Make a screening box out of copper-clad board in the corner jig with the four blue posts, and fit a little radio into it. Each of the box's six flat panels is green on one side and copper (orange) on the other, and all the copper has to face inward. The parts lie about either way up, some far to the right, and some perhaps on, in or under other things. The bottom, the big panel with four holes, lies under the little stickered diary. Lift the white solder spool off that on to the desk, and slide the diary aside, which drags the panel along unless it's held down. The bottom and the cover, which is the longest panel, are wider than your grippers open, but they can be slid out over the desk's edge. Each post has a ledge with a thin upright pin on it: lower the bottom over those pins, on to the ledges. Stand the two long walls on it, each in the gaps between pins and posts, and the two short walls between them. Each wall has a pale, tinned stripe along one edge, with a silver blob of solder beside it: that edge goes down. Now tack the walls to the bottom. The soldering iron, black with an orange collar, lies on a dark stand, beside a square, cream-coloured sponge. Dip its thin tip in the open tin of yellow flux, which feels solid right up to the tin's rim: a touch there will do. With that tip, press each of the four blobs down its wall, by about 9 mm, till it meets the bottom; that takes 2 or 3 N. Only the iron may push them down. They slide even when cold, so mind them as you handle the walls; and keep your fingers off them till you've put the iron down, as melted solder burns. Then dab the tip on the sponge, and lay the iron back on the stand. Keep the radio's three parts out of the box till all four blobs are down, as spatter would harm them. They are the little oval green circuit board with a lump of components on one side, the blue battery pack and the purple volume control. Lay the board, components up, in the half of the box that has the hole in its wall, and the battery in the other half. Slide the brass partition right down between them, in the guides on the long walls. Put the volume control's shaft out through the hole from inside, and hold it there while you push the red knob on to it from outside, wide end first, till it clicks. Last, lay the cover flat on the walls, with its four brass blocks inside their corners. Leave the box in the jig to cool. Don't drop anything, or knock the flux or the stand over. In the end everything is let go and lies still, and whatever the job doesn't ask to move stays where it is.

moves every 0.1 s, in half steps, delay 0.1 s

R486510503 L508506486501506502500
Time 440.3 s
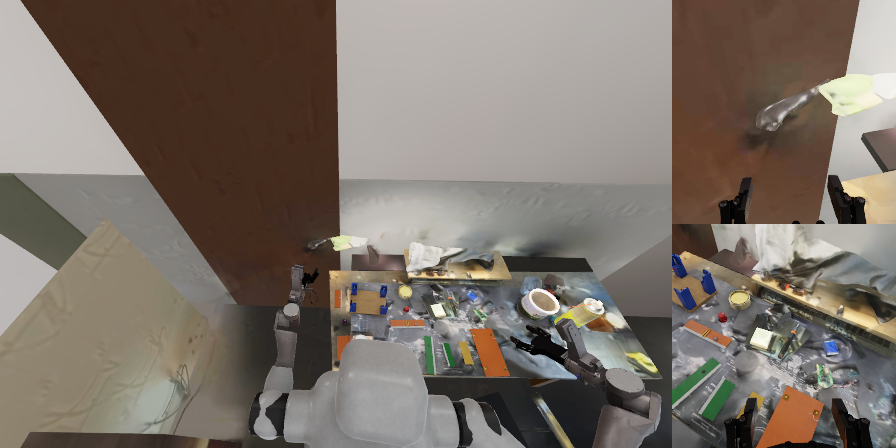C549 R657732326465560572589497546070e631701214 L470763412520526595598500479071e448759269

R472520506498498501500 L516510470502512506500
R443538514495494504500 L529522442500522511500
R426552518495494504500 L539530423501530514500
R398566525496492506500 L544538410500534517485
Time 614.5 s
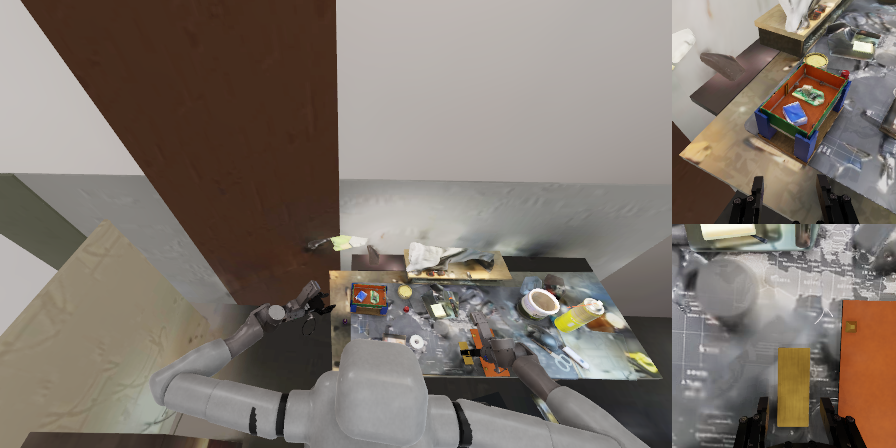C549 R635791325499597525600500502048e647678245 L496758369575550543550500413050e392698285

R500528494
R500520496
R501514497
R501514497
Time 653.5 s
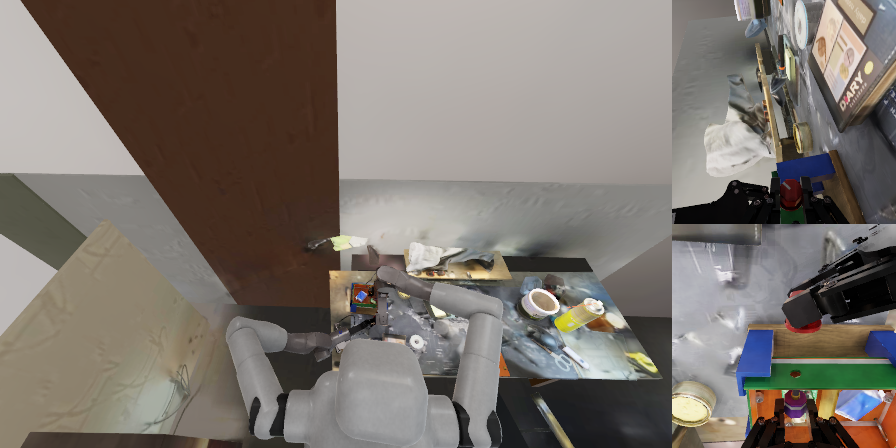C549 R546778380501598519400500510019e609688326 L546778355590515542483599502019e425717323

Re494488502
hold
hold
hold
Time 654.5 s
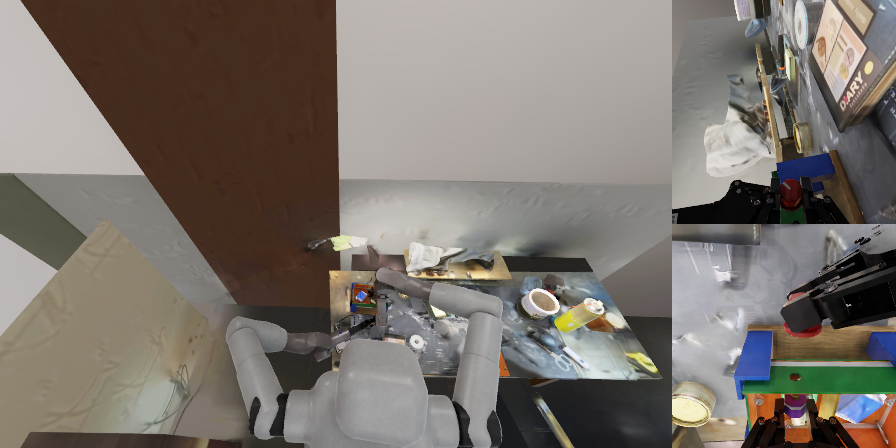C549 R546779380502598520401500510019e609686327 L546778355590515542483599502019e425717323

R502498495
R501498491
R499500487
R502500489
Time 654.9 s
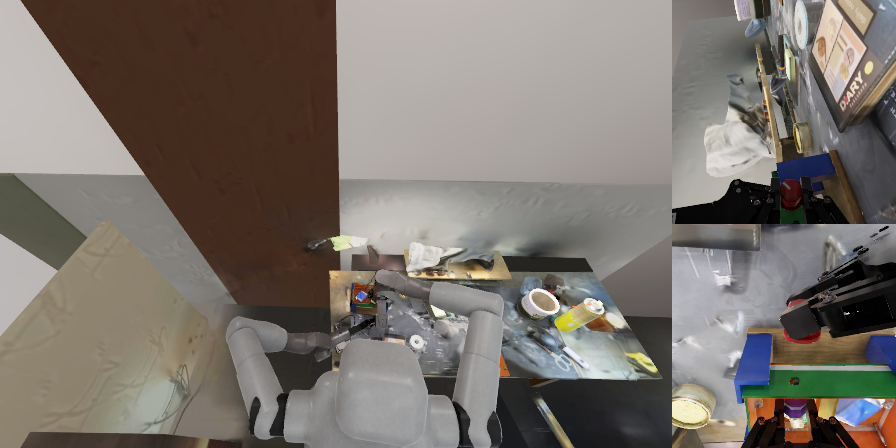C549 R546778379502598521400500510019e608683327 L546778355590515542483599502019e425717323

R501500487e499482498
R499502487e497480499
R499502487
R499502492
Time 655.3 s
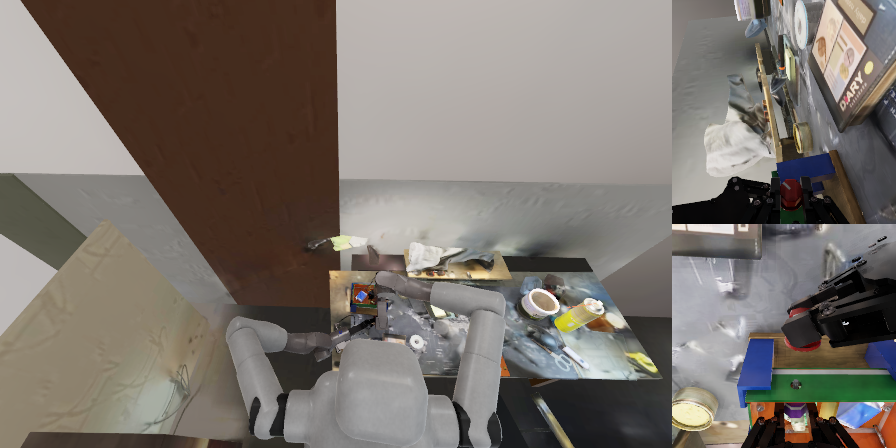C549 R546778377502598521400500510019e608681327 L546778355590515542483599502019e425717323

R500502496
hold
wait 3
R500500496 L501500508
R500500494 L504500516
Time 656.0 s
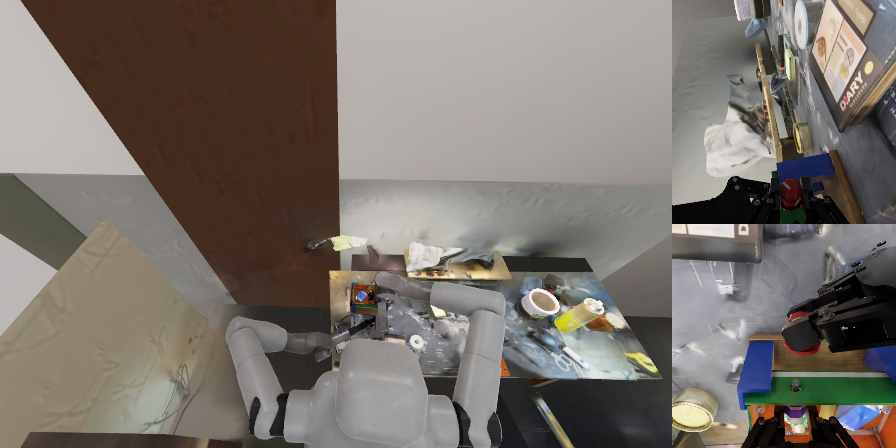C549 R546778377502598521400500510019e608681327 L546778356590515542483599501019e426717323

R499500492502500499490 L505500519
R499500492 L505500519
R501502491 L503500518
R502502493e497484499 L502500516
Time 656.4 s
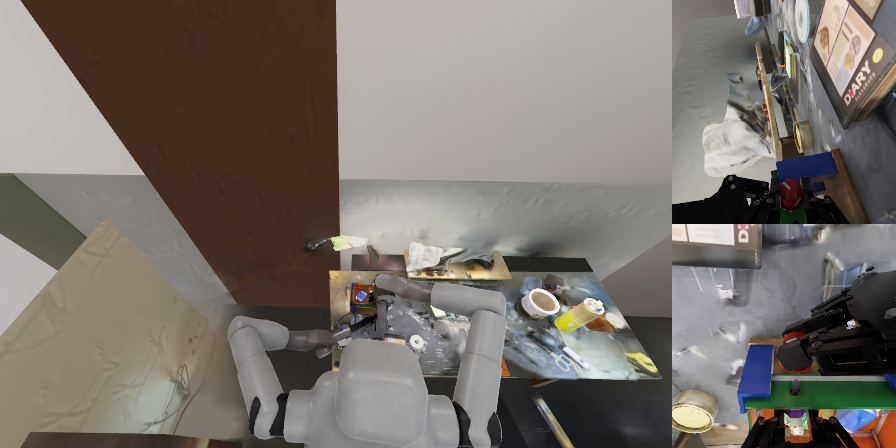C549 R545778375502598521400500510019e609680326 L547778359590515542483599501019e427717324

R500500496e496482500 L501500514
R500500496 L502500510
R498502494 L500498506
R499502496
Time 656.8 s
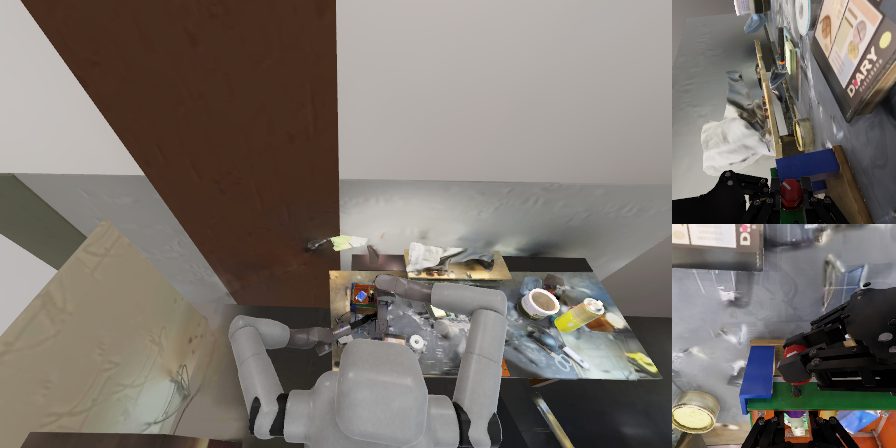C549 R546778375502598522401500510019e608679326 L547778361590515542483599502019e427717324

R499502496
R499502496
R499502496
R499502496
R499502496
R499502496
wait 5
L499500503
L500500504
L498500507
L499500509
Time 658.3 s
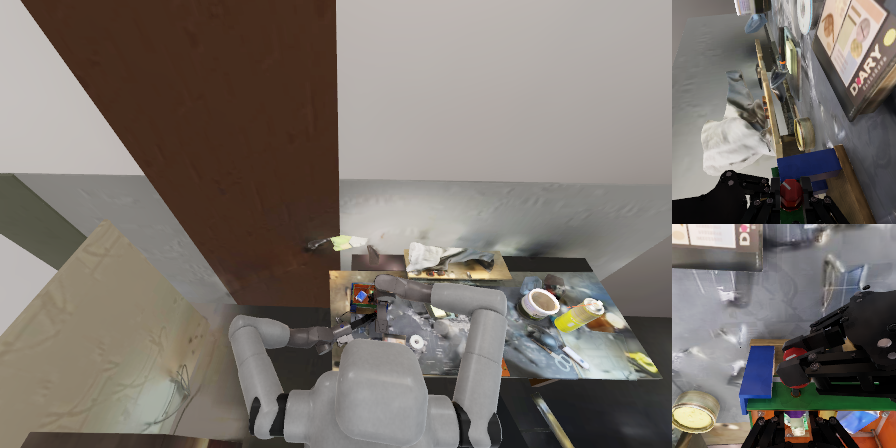C549 R546778375502598522401500510019e608679326 L547777361590515542483599501019e427717324

L499500509
L501500508
Re496488500 L501500508
Re496486500 L504500509501498502490
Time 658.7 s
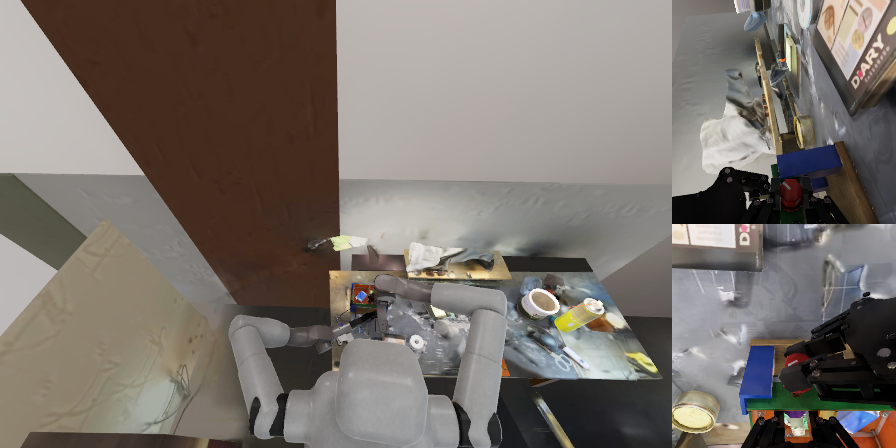C549 R546778375502598522401500510019e608678326 L547777363590515542483599501019e428717325

L504502511501494502490
L507500512502492499490
L504494509497498499490
L501492508493504498490
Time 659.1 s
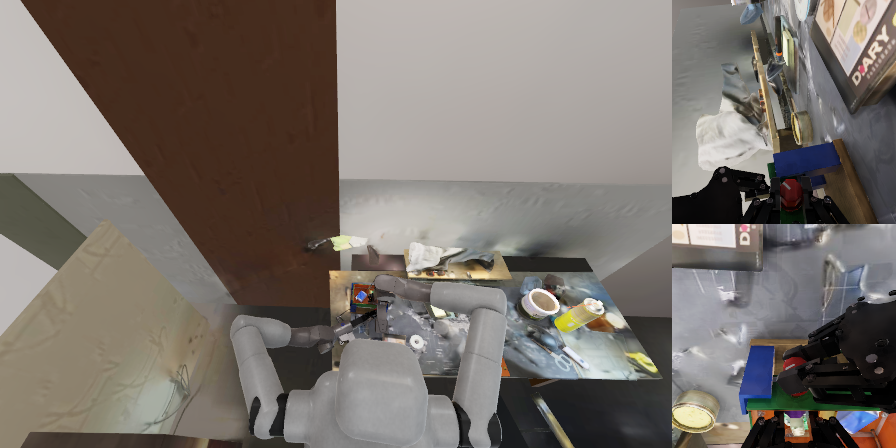C549 R546778375503598522400500510019e607677327 L548778364588516544482598499019e428717325

L497490508497508499490
L495492508504510499490
L497496510510506498490
L498498511514500499490
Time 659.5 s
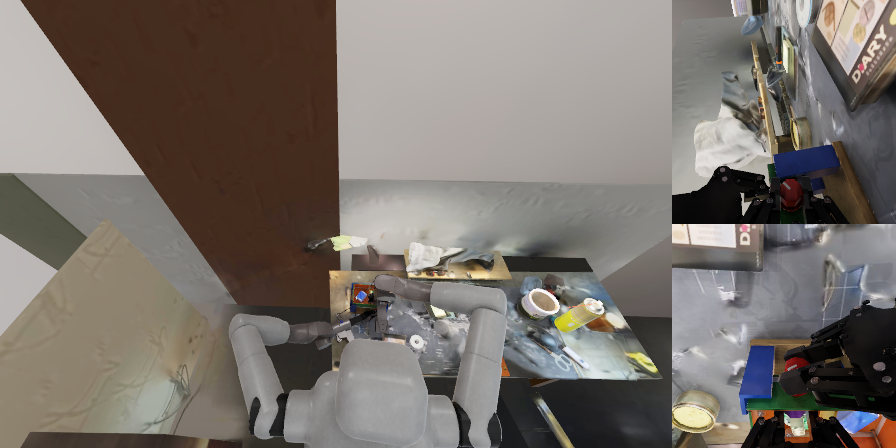C549 R546778375503598522400500510019e607677327 L547778364591516538482598500019e428716325

L503498512510492498490
L504498511506488498490
L505496507499490498490
L506494504494494500490
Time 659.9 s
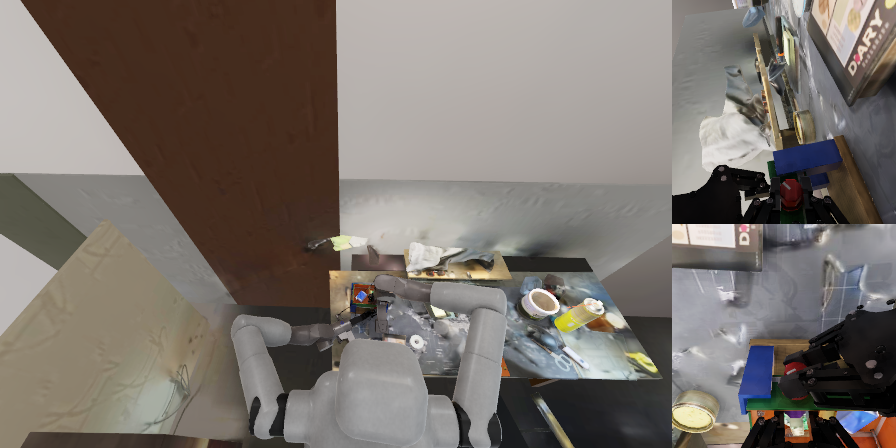C549 R545778375503598522400500510019e607677327 L548778366589514544483598503019e429717325

L501492504492500501490
R500502496 L500490504493504498490
R500502494e497490499 L498492505499508498490
R500502496e496490500 L498494505504510499490
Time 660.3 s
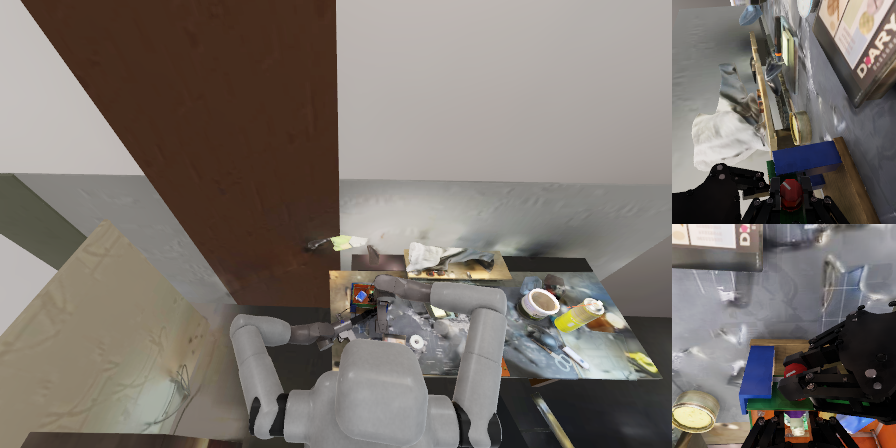C549 R546778375502598522401500510019e607677327 L548778366589517541482598498019e428716325

R500502496 L498496507508506499490
R500504496 L499498509512500497490
R501504497 L500496511508496499490
L502496510500494500490
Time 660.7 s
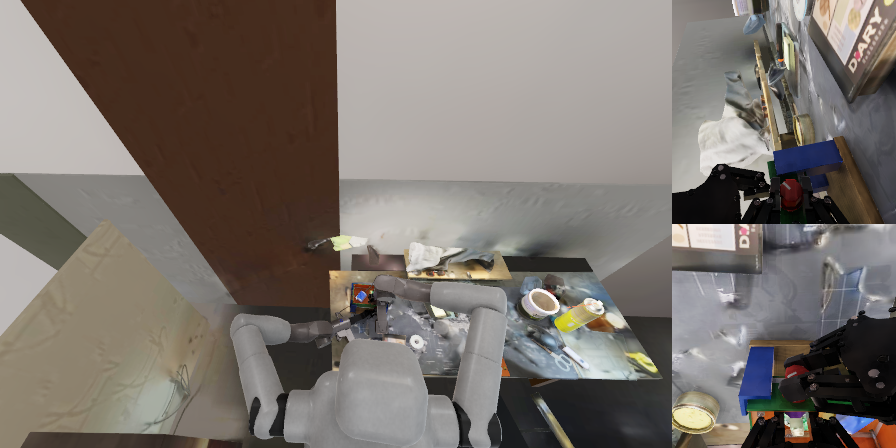C549 R545778374502598522400500510019e607676327 L548778366590515540483598503019e429716325

R501504497 L503496507
L502496506499496498490
L500496506
L500496506
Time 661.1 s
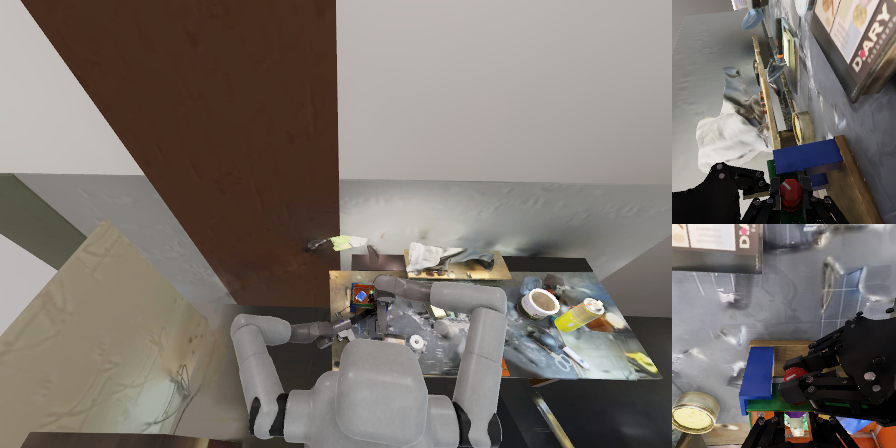C549 R545778374502598522400500510019e607676327 L548778366590515542483598501019e429716325

L500496506
L500496506
L500496506
L500496506
L500496506
L500496506
L500496506
L500496506
L500496506
L500496506
L500496506
R499502498 L501496502
R500500500 L502498499
R500500500500500500514 L502498499500500500514
R500500500500500500513 L500498500500500500514
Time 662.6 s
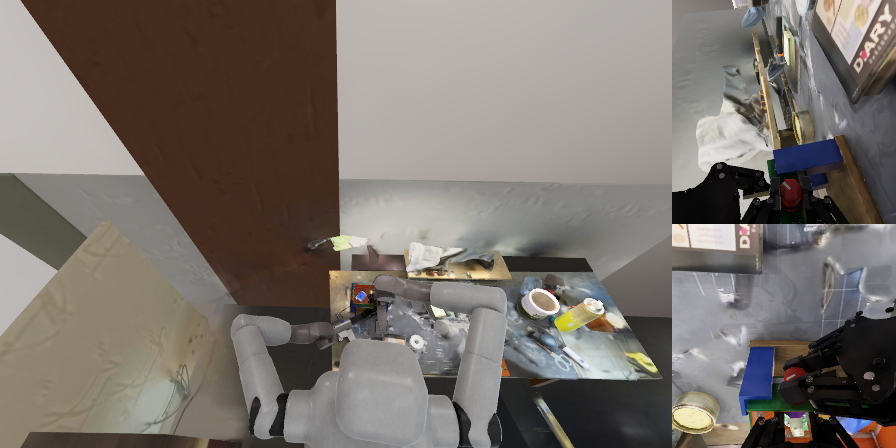C549 R545778374502598522400500510020e607676327 L548778366589515542483598501019e429717325

R500500500500500500511 L500498500500500500513
hold
hold
hold
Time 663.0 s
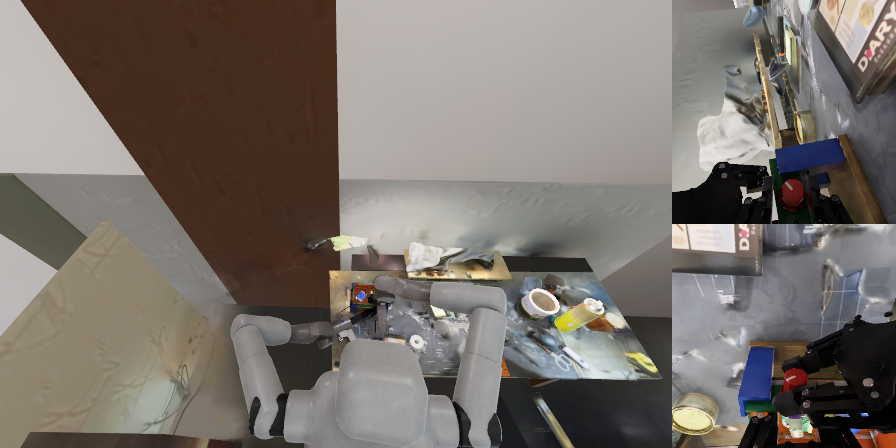C549 R545778374502598522400500510030e607675327 L548778366589515542483599501032e428716325

hold
R501488504 L492500490
R502474506 L486500480
R500452506 L474492467
R497438510503502503500 L466484457
R496446517511510511500 L459480462495498498500
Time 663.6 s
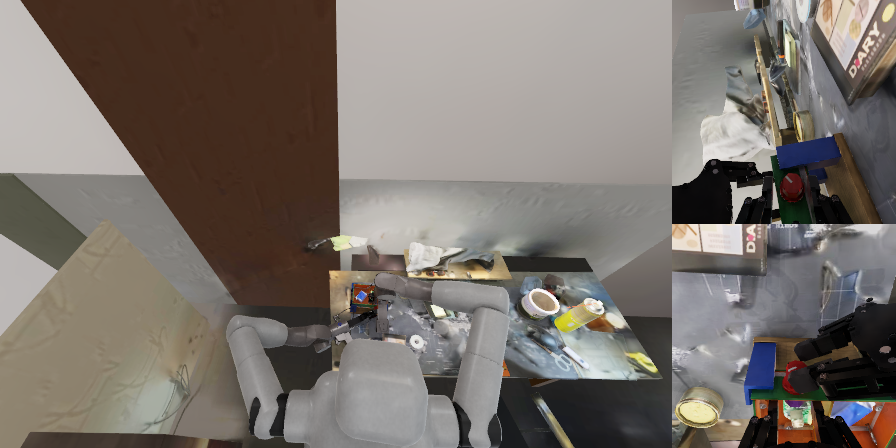C549 R545772373502598521400500510031e609673325 L543776361589515542483598502032e424715323

R495460521517518517500 L460480468488494496500
R494474524525528525500 L459480488474488493500
R491480527531536531500 L460482501461484489500
R492486524536542537500 L451474513454480486500
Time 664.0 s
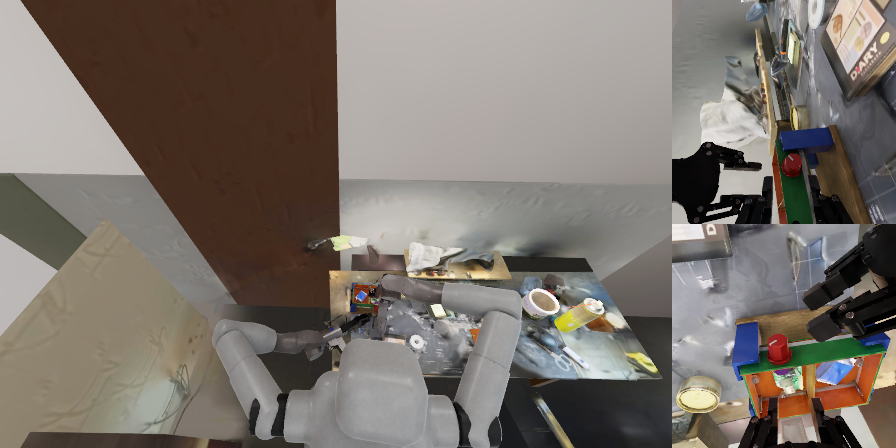C549 R544766378492592537406481527031e616674321 L535773358586519546488598482032e415711317

R492488523538544541500 L444472516446476482500
R495490519537544546500e551568471 L441468519441472482500e441476443
R495490521535542546500e541580473 L440468517441472480500e444474438
R498494518532542550500 L437466516440474478500
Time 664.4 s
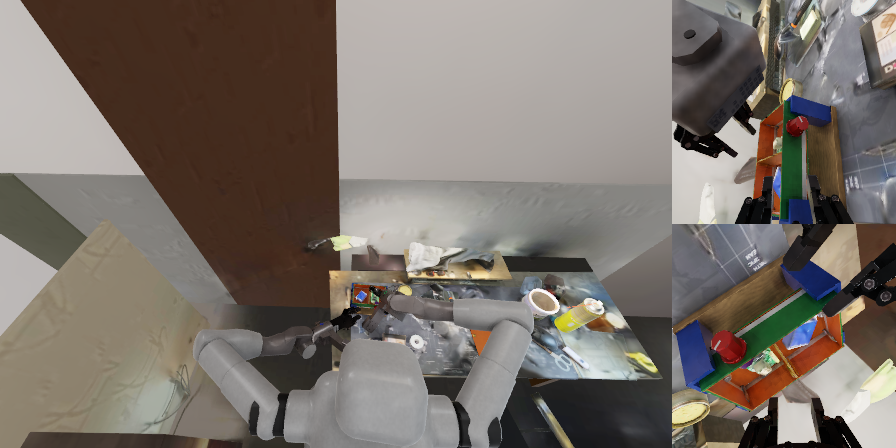C549 R542763384482573565430444543031e624685316 L523768361580530552507581442032e404705308

R500492517532540550500 L436468517441474480500
R508496514530540550500 L436464523443474479500
R510496513529540553500 L438464522444474479500
R519502510524540555500 L440468523450476481500
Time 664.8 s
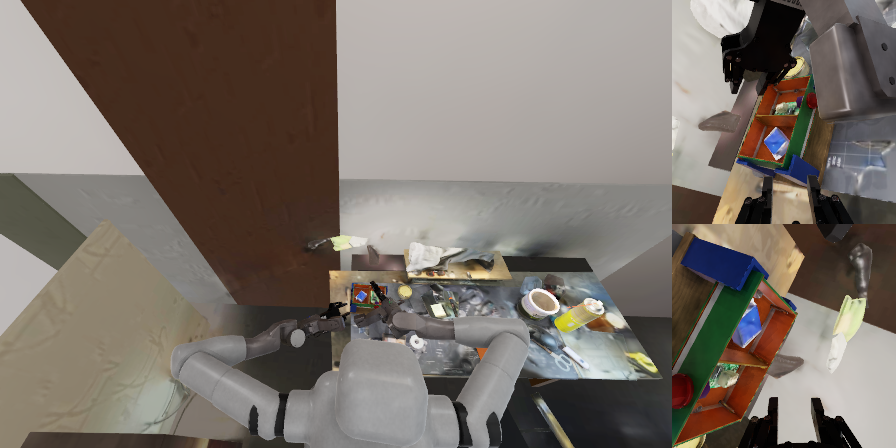C549 R541759388480546586469413540031e628705309 L510764364576543550530545416032e397699297

R527504509519540559500e500642418 L446472521454478481500
R545506506513540561505e497632400 L452476519461482483500
R558510501505540562505 L458480519466484485500
R573510495494538562506 L464486518474486489500
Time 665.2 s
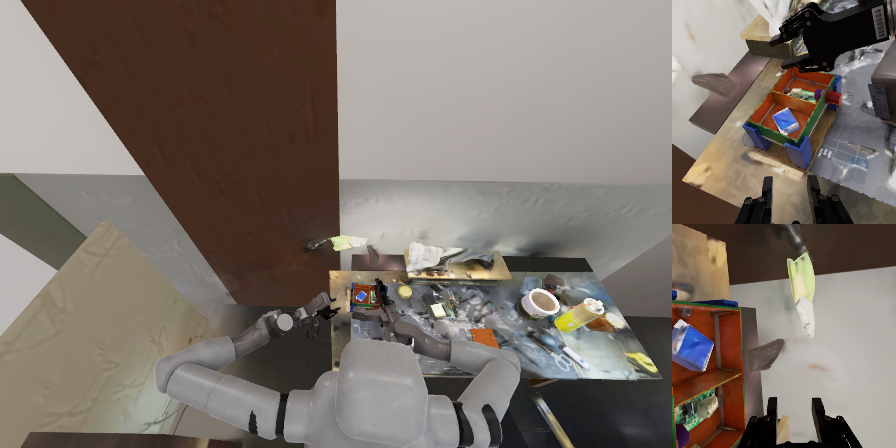C549 R547758389487529595520407531034e628727294 L500759367575548545545512412032e393695290

R583506491489536565500 L472488515480490493500
R600502482480536559500 L480492510488494496500
R615506475471534557500e522510403 L487494510492496497500
R630502469464532551505e530490407 L491498505
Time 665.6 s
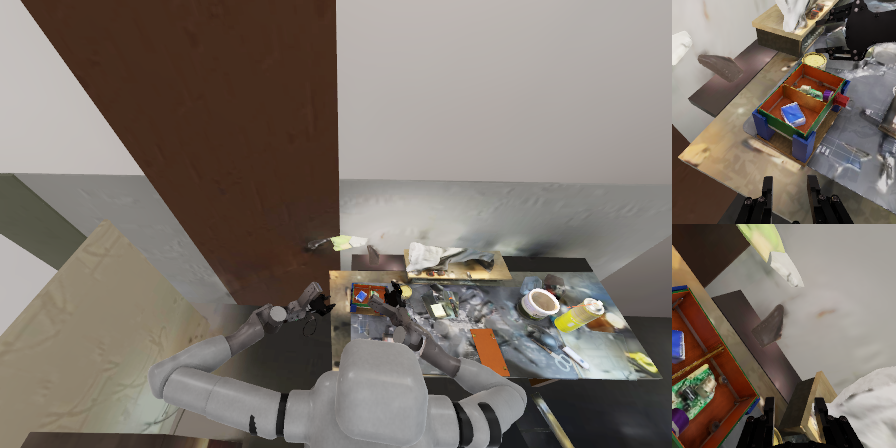C549 R564759386495540592565432533037e630734276 L497758368575550543550500413032e392693288

R640508463456532547505 L493500505
R650510461457532538505 L497500503
R654510461459530531500
R656520459462530523500
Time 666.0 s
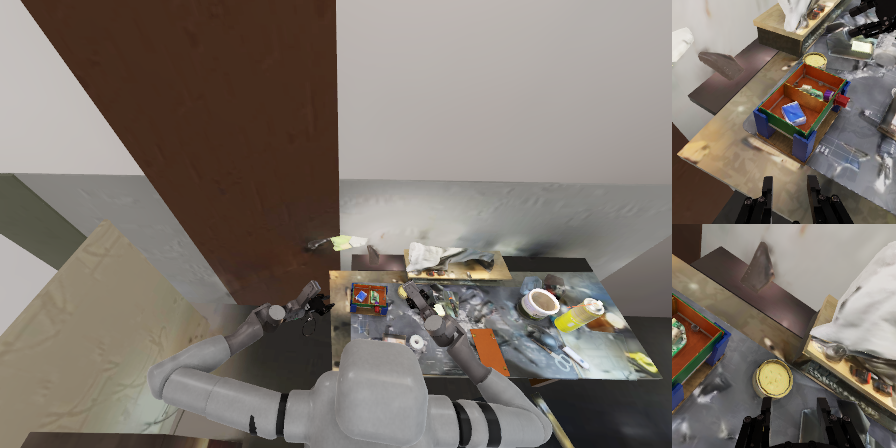C549 R589763376494566574588469535043e637728261 L496758368575550543550499413032e392693287

R658522460466530518500
R652532456469528514505e535428456
R653534457476528509505e533424459
R650544456483524507505
